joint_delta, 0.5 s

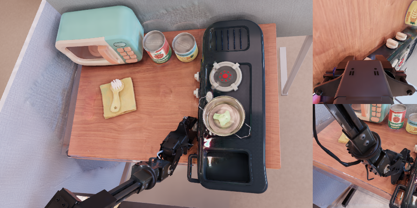R joints -29 11 55 -18 -26 -92, 284 -134 26, 70 -25 -67, 69 -2 72, 34. Camera 148 -258 741, 26 29 -92, 8 -96 -28

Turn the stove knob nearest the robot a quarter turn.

R549462519581515446499
